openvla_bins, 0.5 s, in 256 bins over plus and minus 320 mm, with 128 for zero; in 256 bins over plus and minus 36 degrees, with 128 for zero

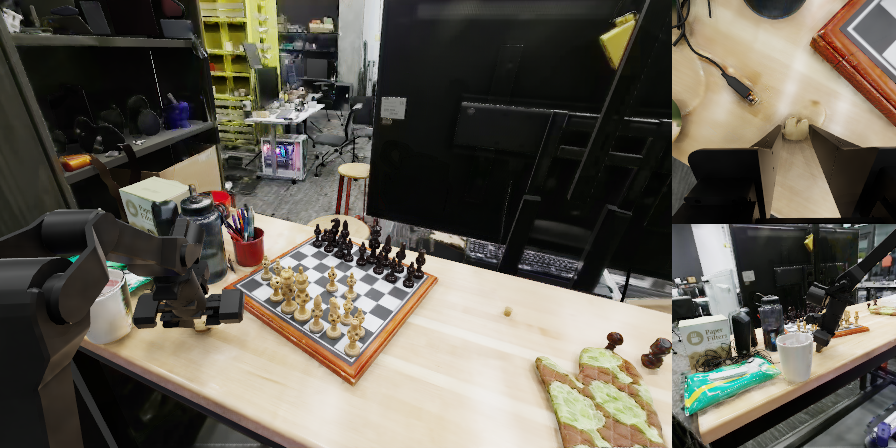R -274 202 659, -9 64 76, 99 -2 13, 28. Camera 524, 4 -88 -48

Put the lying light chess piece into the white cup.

128 116 122 128 128 128 0
